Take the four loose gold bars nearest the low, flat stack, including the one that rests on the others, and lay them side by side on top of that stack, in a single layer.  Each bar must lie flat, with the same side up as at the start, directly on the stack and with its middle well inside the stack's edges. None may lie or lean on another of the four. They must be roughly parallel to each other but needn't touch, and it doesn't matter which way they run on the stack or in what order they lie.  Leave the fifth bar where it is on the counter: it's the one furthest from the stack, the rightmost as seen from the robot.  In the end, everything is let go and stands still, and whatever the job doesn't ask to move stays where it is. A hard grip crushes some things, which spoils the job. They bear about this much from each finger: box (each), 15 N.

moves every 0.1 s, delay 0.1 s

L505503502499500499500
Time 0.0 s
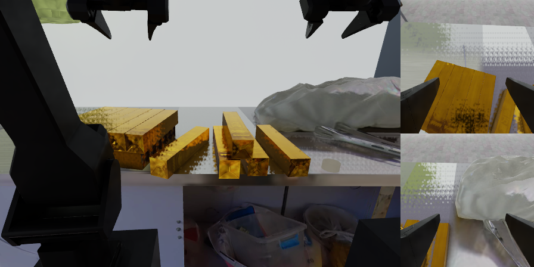C519 R577486392498564577600500503086 L460488387493564576600501508085

L518512506495502497500
L536523511490503494500
L553533512486504492500
L566540509483504493500
L576545501481505495500
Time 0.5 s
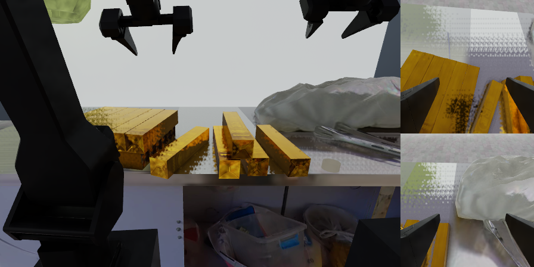C519 R577487392498564577600500503086 L480500390504577563600493502085

L580548492480504498500
L578547484482504501500
L571544477484503503500
L559538475487502504500
L544528478491502505500
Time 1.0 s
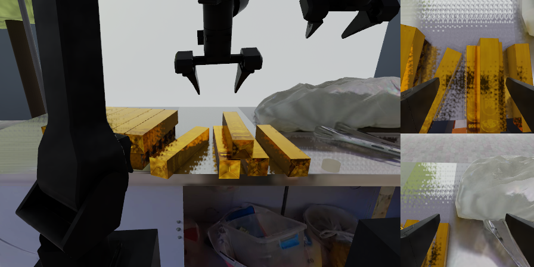C519 R577487392498564577600500503086 L517523381504593537600496498085

L526517485495501504500
L510506494
hold
hold
hold
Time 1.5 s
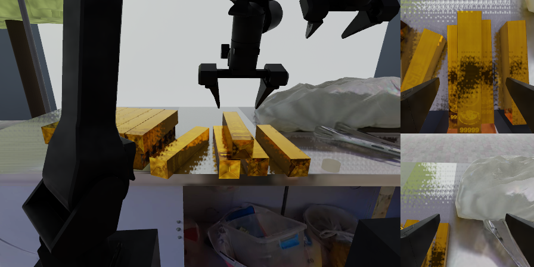C519 R577487392498564577600500503086 L523527377501594533600500497085

hold
L498506501501500500495
L497512501500500500495
L496515501500500500495
L498511500500500500495
L499512500500500500495
L500513500500500499495
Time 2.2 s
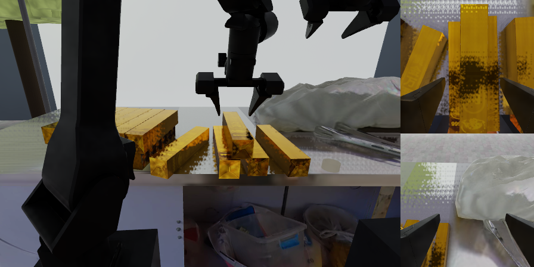C519 R577487392498564577600500503086 L521532378501594534600500498071

L500516500499500500495
L501515500500500500495
L500510500500500500495
L500508500500500500495
L500505500500500500495
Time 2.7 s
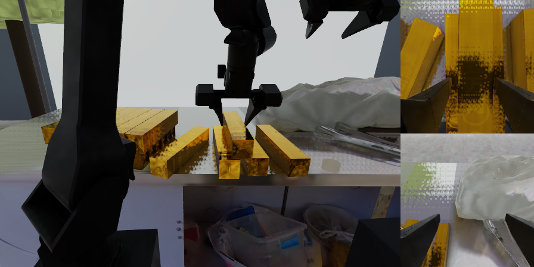C519 R577487392498564577600500503086 L521538377501594534600500498059

L501505500500500500495
L500502500500500500495
L500500500500500500495
L500500500500500500495
L500500500500500500495
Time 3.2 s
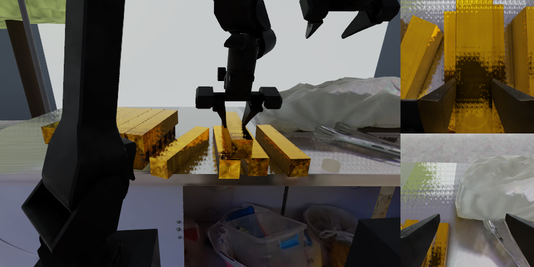C519 R577487392498564577600500503086 L521539378501594534600500498044

L500500500500500500495
L500500500500500500495
L500500500500500500495
L500500499499500500495
L500500500500500500495
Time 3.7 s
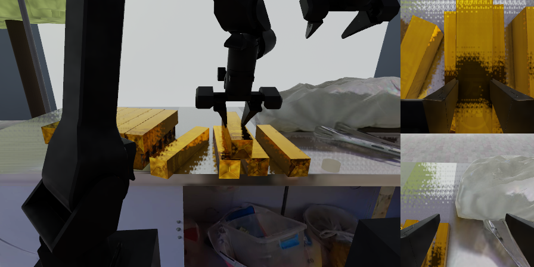C519 R577487392498564577600500503086 L521539378501594534600500498034

L501500500500500500495
L500500500500500500495
L500494500500500500508
L499488499
L500485499
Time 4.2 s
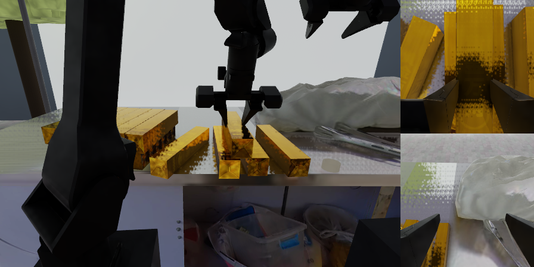C519 R577487392498564577600500503086 L521537377501594533600500498034

L500484500
L499484500
L500484501
L500490500
L497491501
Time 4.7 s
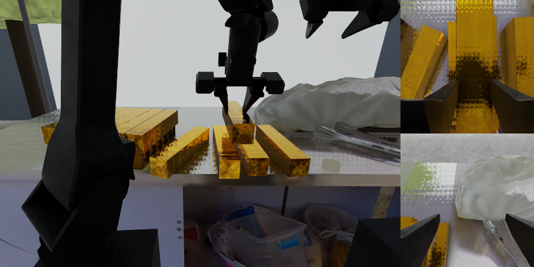C519 R577487392498564577600500503086 L521530377501594534600500497034

L494489501
L492487501
L492487501
L492487502
L493487501
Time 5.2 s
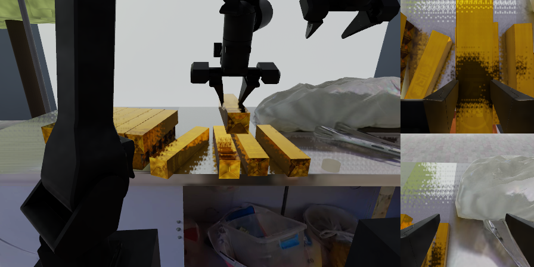C519 R577487392498564577600500503086 L518525378501594533600500498034

L496493500
L498498500
hold
hold
hold
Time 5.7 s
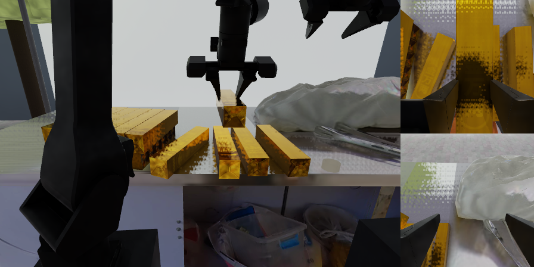C519 R577487392498564577600500503086 L517523378501594533600500498034

L498499502
L491500507499501500500
L482501514498502501500
L472502520498502502500
L462501524498503501500
L452502527497503501500
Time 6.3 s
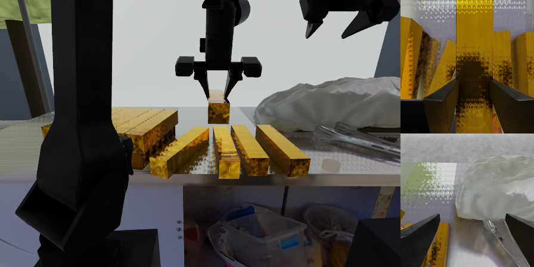C519 R577487392498564577600500503086 L506523386500595531600501495034

L445502527497504501500
L438502526498504501500
L432502523499505500500
L427502518499505500500
L425502513500505500500
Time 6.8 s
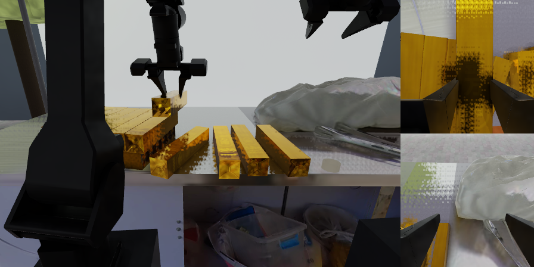C519 R577487392498564577600500503086 L474524398504596527599500488034

L424501508501504500500
L426500503502504500500
L430500497502504500500
L436500493503504500500
L445501491503504500500
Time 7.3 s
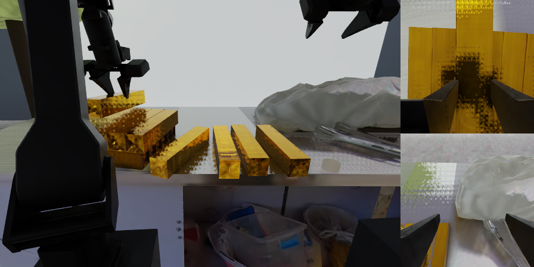C519 R577487392498564577600500503086 L439525399507595530598499481034

L455500490503503501500
L467500492
L480500495
L493500498
hold
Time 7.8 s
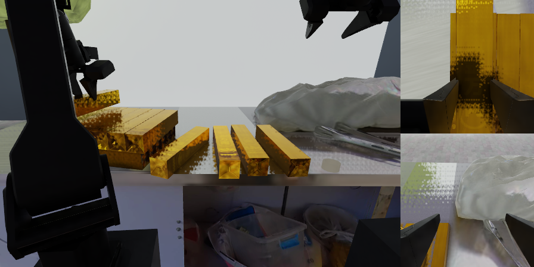C519 R577487392498564577600500503086 L424525396508594532598499478034

hold
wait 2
L500505501
L500509502
L501509501
L500507501
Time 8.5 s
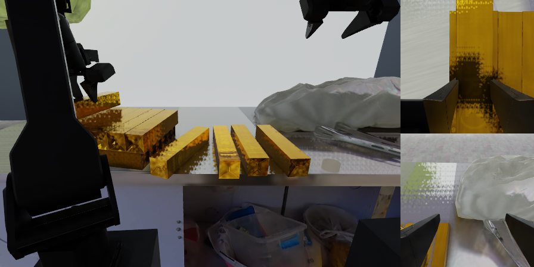C519 R577487392498564577600500503086 L425528396508594532598499478034

L500503500500500501515
L500501500500500501515
L500500500500500500508
hold
hold
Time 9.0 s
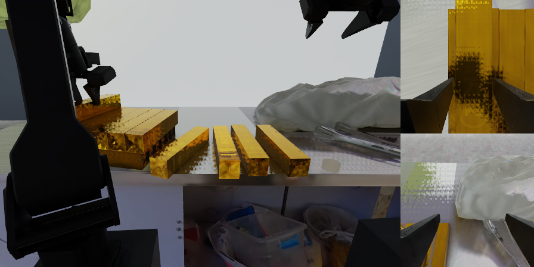C519 R577487392498564577600500503086 L425528396507594533597500478046

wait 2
L500495500
L501489499
L500485499
L500485499
L500484500500500500506
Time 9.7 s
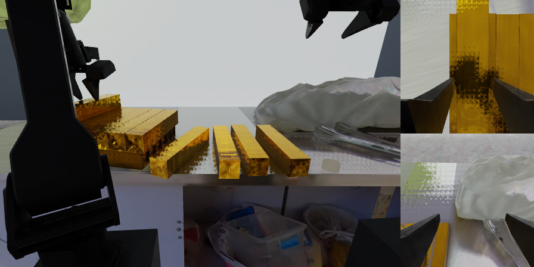C519 R577487392498564577600500503086 L425523396508594532598500478046

L500484500500500500506
L500485500
L500490500
L500496500
hold
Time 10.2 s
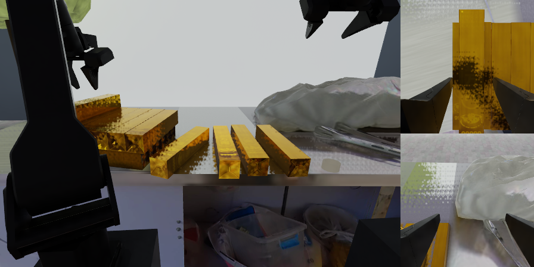C519 R577487392498564577600500503086 L425518396508594532598500478052

hold
hold
L506501501
L523505505499502500500
L546510508497504499500
L565514508496505499500
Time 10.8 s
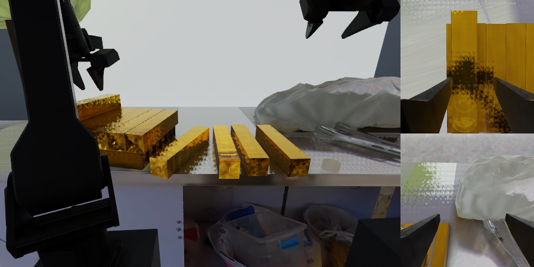C519 R577487392498564577600500503086 L433520398509595530597499475052

L579517503496506499500
L586519496495506500500
L588520487495506501500
L584520479496506501500
L574519474497506502500
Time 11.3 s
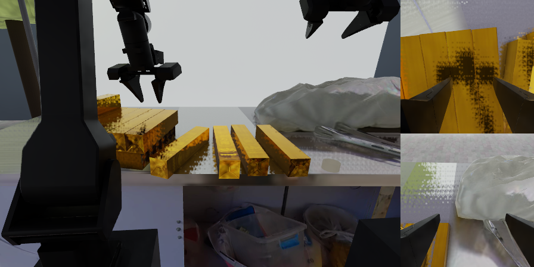C519 R577487392498564577600500503086 L475529393510597521594498465052

L560516473498505502500
L544513477498504502500
L525508484
L509503494
L502500499
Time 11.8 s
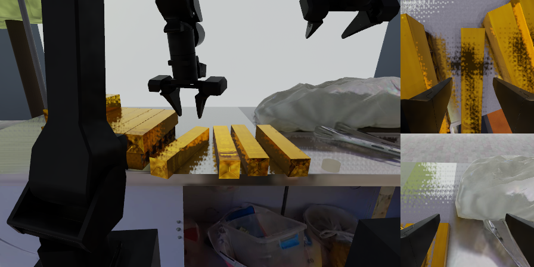C519 R577487392498564577600500503086 L494534384509598518592499460052

hold
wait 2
L499506499
L499512498
L499515498
L499511498501501500500
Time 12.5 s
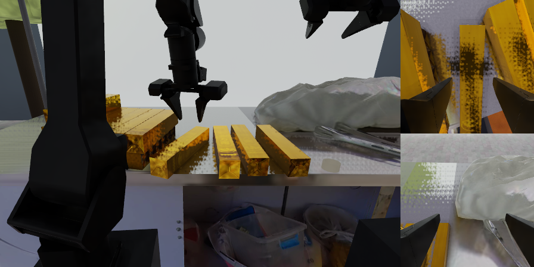C519 R577487392498564577600500503086 L494538383509598518592499460052

L500511499
L500513501
L501515501
L500515500
L500515500
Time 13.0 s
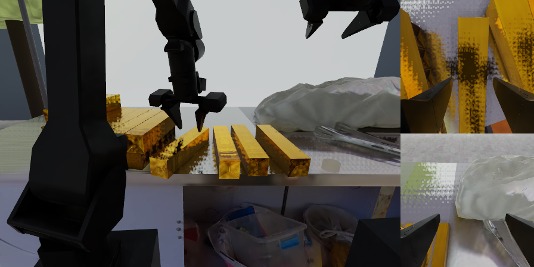C519 R577487392498564577600500503086 L494544383509598519591500460052

L500515501
L500513501
L500508500500500500495
L500506500500500500495
L500504500500500500495
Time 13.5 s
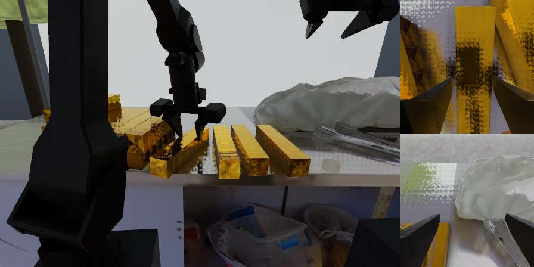C519 R577487392498564577600500503086 L494550383509598519591500460043

L500502500500500500495
L500500500500500500495
L500500500500500500495
L500500500500500500495
L500500500500500500495
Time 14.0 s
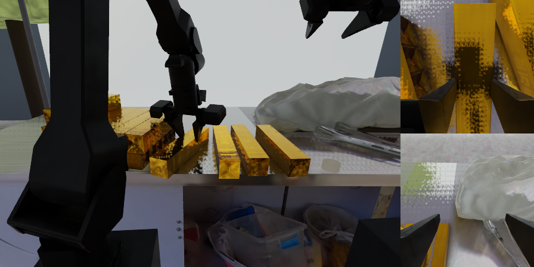C519 R577487392498564577600500503086 L494550383509598519592500460035

L500500500500500500495
L501500501500500500495
L500500500500500500495
L500494500500500500508
L500488499
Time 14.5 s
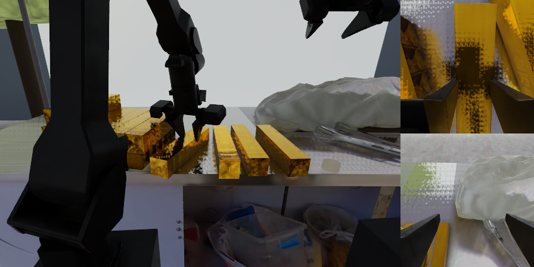C519 R577487392498564577600500503086 L494550383509598519592500460034

L500484500
L500485500
L500484500
L500485499
L500484500
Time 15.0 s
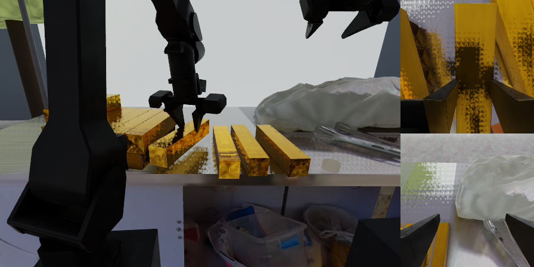C519 R577487392498564577600500503086 L494542383509598519592500460034

L500486500
L500485500
L500485500
L500484499
L500484500
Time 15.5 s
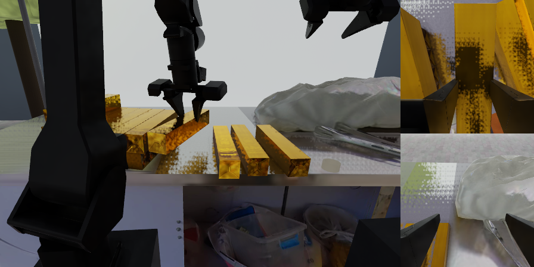C519 R577487392498564577600500503086 L494535383509598519592500460034

L500484500
L500484500
L500485499
L500485500
L500491500
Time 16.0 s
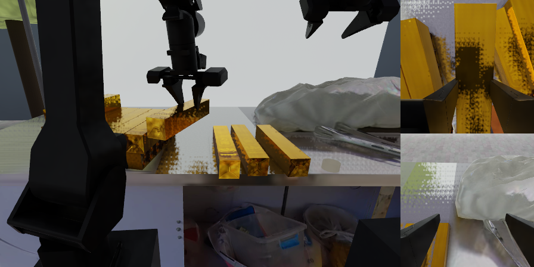C519 R577487392498564577600500503086 L494527383509598519592500460034

L500497500
hold
hold
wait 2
L494499505
L478497516500497501500
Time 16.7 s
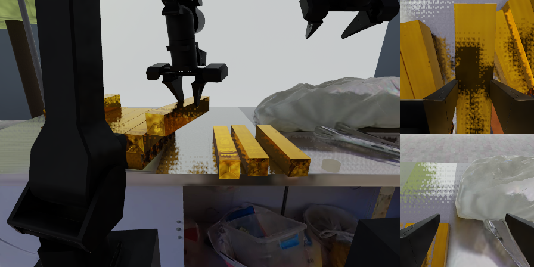C519 R577487392498564577600500503086 L493527383508598519592500460034

L456495527500494501500
L434495534499492501500
L418496533499492500500
L411497526500491500500
L415499516500492500500
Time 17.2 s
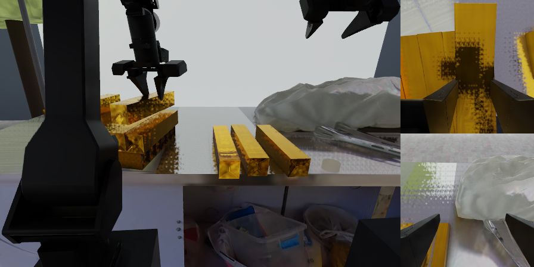C519 R577487392498564577600500503086 L460525398506598519596500472034

L430499508500494500500
L455500502500496500500
L482500501
L498500501
hold
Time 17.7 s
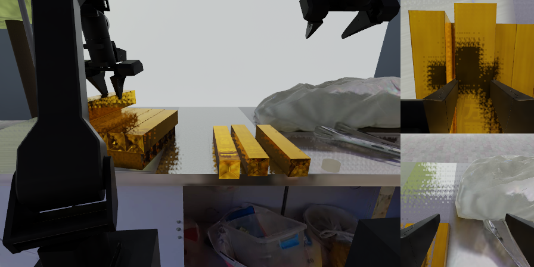C519 R577487392498564577600500503086 L440525400504598519598500478034

hold
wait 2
L500506500
L500511500501500500500
L500508500
L500504501
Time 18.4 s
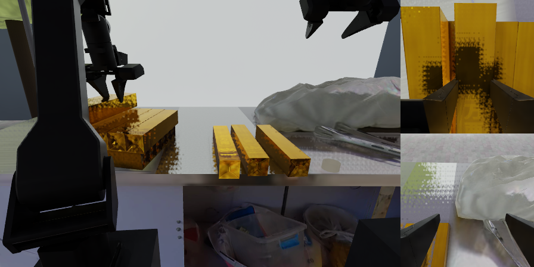C519 R577487392498564577600500503086 L440528400505598520598500478034

L500503501
L500503500500501500514
L500501500500501500514
L500500500500500500509
hold
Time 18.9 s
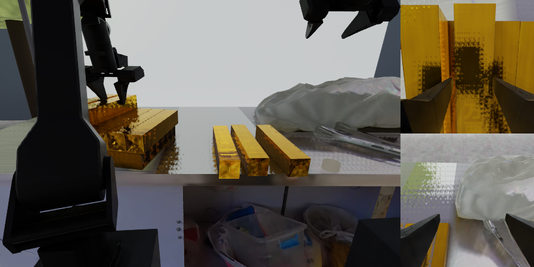C519 R577487392498564577600500503086 L440529400505598520597500478048

hold
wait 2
L500494500
L500488499
L500484499
L500485500
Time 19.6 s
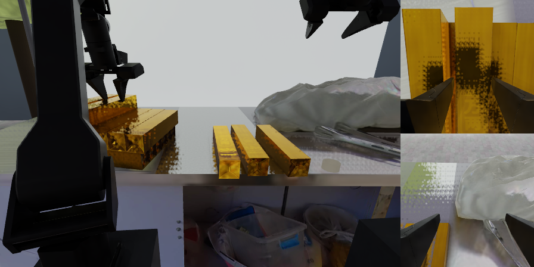C519 R577487392498564577600500503086 L440525400505598520597500478048

L501485500500500500505
L500486500500500500505
L500485500
L500489500
L500495500
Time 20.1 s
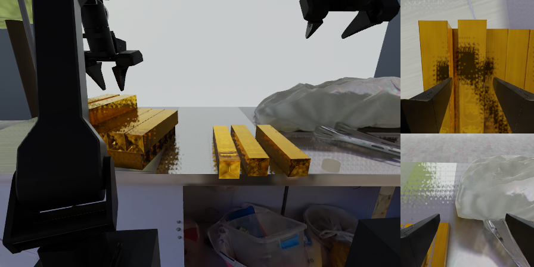C519 R577487392498564577600500503086 L440518400505598520597500478052

hold
hold
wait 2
L504501500
L515504502499499500500
L530506503499498499500
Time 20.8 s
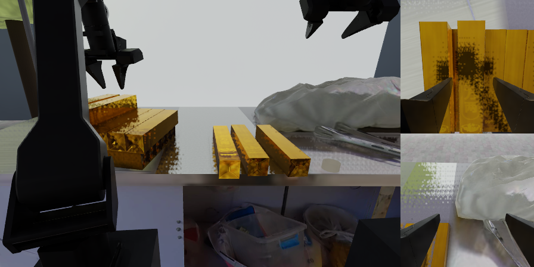C519 R577487392498564577600500503086 L443519400505598520597499478052

L545509503499497499500
L556512502499496499500
L565514498499495499500
L571515492499494500500
L573516485499494500500
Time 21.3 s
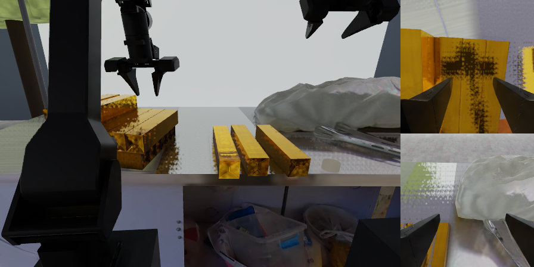C519 R577487392498564577600500503086 L467524400504598518599499484052

L572517479499494500500
L569517474500494499500
L563517470501495499500
L556515468501495499500
L547513469501495499500
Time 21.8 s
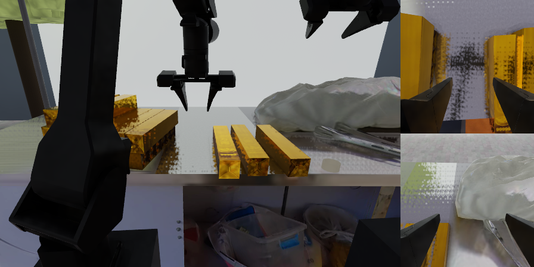C519 R577487392498564577600500503086 L504533386501598518600500494052

L536511473502496499500
L526509478502497500500
L514505487
L505501495
hold
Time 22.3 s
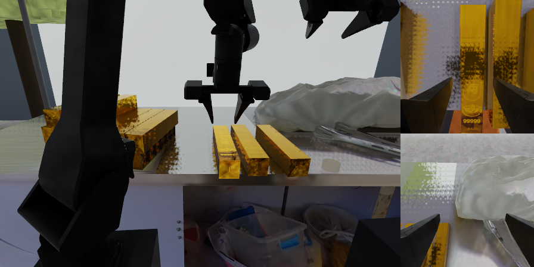C519 R577487392498564577600500503086 L515536377500598520600500499052

hold
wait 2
L500506500
L500512500
L500516500
L500512500
